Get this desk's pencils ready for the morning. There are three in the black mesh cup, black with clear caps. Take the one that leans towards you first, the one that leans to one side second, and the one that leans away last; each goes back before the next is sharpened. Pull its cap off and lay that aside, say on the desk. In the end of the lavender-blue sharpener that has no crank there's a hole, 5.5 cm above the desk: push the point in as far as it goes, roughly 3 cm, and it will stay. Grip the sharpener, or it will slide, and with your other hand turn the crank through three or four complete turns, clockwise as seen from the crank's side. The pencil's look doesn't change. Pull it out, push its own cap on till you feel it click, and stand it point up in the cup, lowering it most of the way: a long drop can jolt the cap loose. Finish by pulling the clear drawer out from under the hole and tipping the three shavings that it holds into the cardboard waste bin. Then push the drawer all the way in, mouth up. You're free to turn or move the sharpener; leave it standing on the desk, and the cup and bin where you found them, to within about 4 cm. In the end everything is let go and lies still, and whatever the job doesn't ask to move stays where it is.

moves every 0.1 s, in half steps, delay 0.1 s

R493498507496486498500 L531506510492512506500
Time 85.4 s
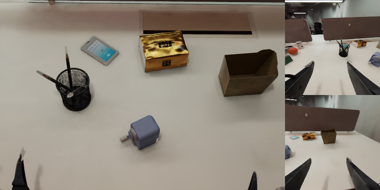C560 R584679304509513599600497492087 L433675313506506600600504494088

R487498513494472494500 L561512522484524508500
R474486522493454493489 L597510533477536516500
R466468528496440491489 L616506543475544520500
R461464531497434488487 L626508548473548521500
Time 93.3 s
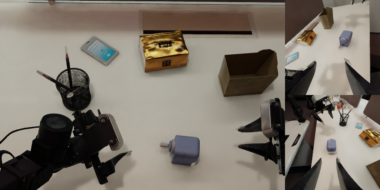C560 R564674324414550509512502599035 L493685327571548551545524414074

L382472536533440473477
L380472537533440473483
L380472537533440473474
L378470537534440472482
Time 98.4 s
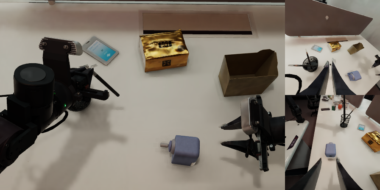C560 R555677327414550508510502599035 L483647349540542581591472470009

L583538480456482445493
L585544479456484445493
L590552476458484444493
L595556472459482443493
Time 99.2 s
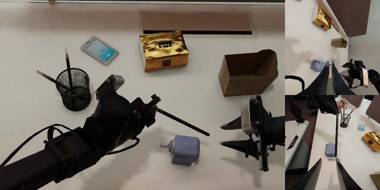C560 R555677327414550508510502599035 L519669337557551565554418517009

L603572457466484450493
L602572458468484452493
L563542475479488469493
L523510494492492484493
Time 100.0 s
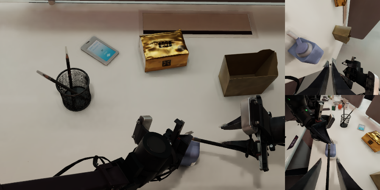C560 R555677327414550508510502599035 L539684328566546560524412542009

L498496504
L498496504
L498496504
L498496504
L498496504
L498496504
L498498504
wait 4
R496518498499500503500
R492534498501502504500
R481548501
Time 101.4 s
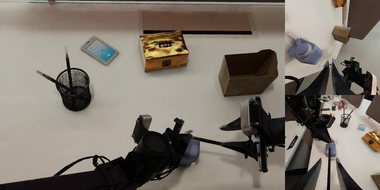C560 R555679326414550508511503599035 L539684328565546560523412542009

R475548505502502503500
R468536507
R467522508
R478508507
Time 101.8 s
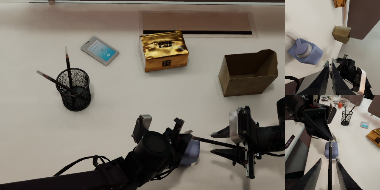C560 R550687326413548508512504599035 L539684328565546560524412542009

R492500506
R498494504503500501465
R499494503503500501465
R498494501503500501479
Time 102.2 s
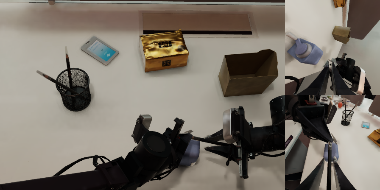C560 R548689326413548508511503599014 L539684328565546560524412542009

R500496500503500501495
R500496500503500501495
R500496500502500499495
R497494499
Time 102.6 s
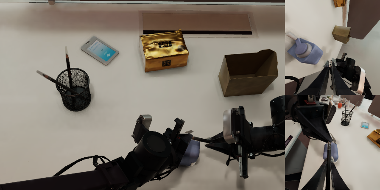C560 R548689326413548509512503599006 L539684328565546560524412542009

R499494498
R511498498 L496498501
R521500498 L491498501
R527502497 L487498502
R522504497 L488500501
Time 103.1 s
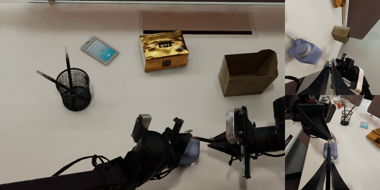C560 R551688326413548509512502599006 L538683328565546560523412541009

R515502494 L492502498
R514502495 L493500497
R514502495 L494500499
R517502496 L493502500
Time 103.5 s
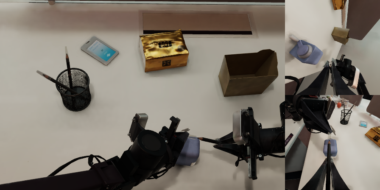C560 R554689326413548510513503599006 L536683329565546561523412542009

R514502495 L493502497
R508502497 L498504494
L503504493
L503504493
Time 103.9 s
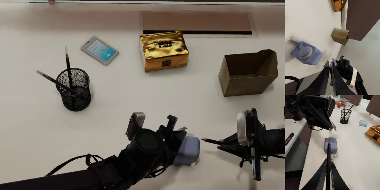C560 R556689326412547510512503599006 L535682329564546561522412542009

L503504493
L503504493
L503504493
L503504493
L503504493
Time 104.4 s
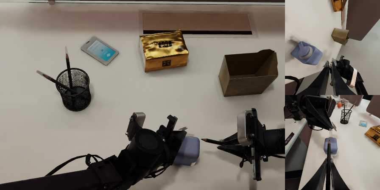C560 R556689326413548509512502599006 L535682329565546561523412542009

L502504496
hold
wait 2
R526528502498498487495 L497504488512510507493
R552556501498496475495 L493508478521518513493
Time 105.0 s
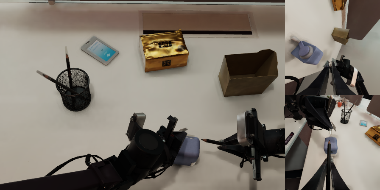C560 R557690326413549509512502599006 L535683329565546560524412541009

R548574499497496473495 L489508466535526523493
R529576497498498479495 L492506460545534527493
R510548500499498488495 L490506456552538530493
R504520502 L488508457552538530493
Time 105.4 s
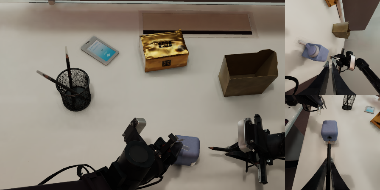C560 R564702325421560506510503599006 L532686322569543558542411517009

L490506456552538530493
L490506456552538530493
L490512461552538530493
L490516463553538532493
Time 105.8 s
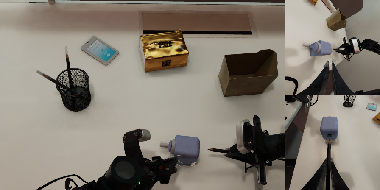C560 R564703326421562506510502600006 L529688314575540553558421479009

L493522468553538532493
L495524472553538529493
L497532478552538530493
L497540485553538532493
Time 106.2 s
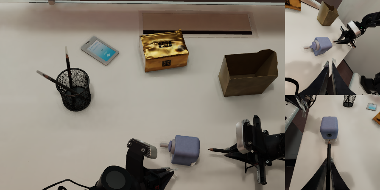C560 R564703326421562506510502600006 L527693308579539547561445443009

L497544488551538533493
L498544489551538533493
L497546488550538531493
L497548488552538530493
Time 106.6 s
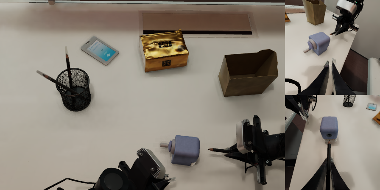C560 R564703326421562506510502599006 L526701306581542540552479417009

L499530491533526521493
L501510497516512509493
hold
hold
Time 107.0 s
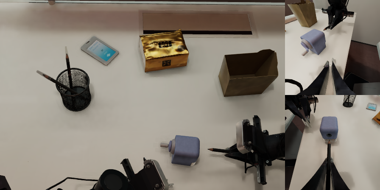C560 R564703326421562506510502599006 L526705305582544537541500409009

hold
hold
L502506499496502508493
L502508499491500516493
L498514497487500528493
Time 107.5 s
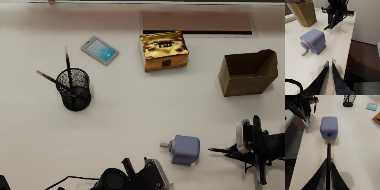C560 R564703326421562506510502599006 L526706305581547536540500409009

L495518496485500534493
L492524496486500533493
L489526495489500529493
L491526494493500519493
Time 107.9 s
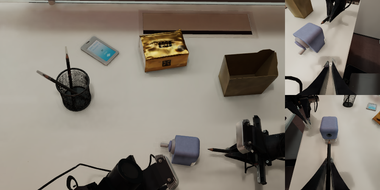C560 R564703326421562506510502599006 L526707305572562531540499408009

L493524497497498509493
L495520496
L496510498
L499504498501500502525
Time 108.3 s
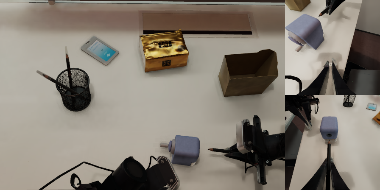C560 R564703326421562506510502599006 L525710304569567529540500408009

L500504500501500502525
L499504498501500502518
L499504498
L499504498
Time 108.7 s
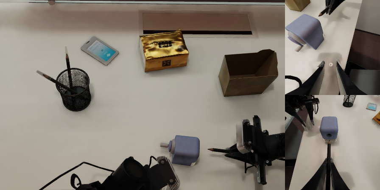C560 R564703326421562506510502599006 L525710304569567529540500408032

L497504499
L497504499
L497504499
L497504499
L487500495
L476496490
L462478487501506497506
L454462485500514493506
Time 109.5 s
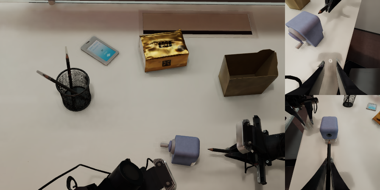C560 R564703326421562506510502599006 L522710303568567529539500408033

L466452492499526488515
L480452499501534487512
L498460526501538487520
L511468548502538484514
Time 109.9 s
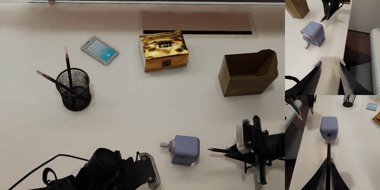C560 R564703326422562506510502599006 L516701304577561520526499403051

L510482537500528490508
L510494537500526493515
L517494546499526491514
L516492559499524491508
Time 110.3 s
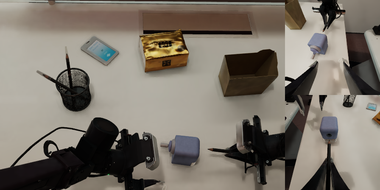C560 R564703326422562506510502599006 L519698314583555507510499400071

L519494557499526491513
L525496555498528489512
L520500544499524491507
L532514515497516495500
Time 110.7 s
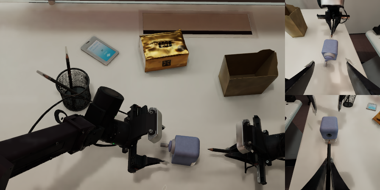C560 R564703326422562506510502599006 L523697328586550497496500400086

L543522495495510496500
L540522488496508498500
R493502500 L533514492
R487502502 L528508495
